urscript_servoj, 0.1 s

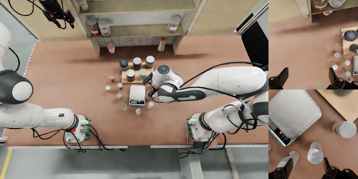R joints 28 -2 31 -145 7 143 8, 227 -132 141, -3 3 -100, 71 -70 -4, 64. L joints 3 -3 -13 -85 -1 83 -1, 523 439 533, 2 -3 -100, -15 -99 2, 85. Camera -92 24 1048, 36 1 -93, -1 -100 -1
servoj([0.4916, -0.0423, 0.5345, -2.5274, 0.1259, 2.4921, 0.1430]) # right
rq_move(61) # right
servoj([0.0587, -0.0499, -0.2246, -1.4868, -0.0254, 1.4517, -0.0195]) # left
rq_move(0) # left

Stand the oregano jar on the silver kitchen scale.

servoj([0.4881, -0.0548, 0.5356, -2.5543, 0.0583, 2.4995, 0.2116]) # right
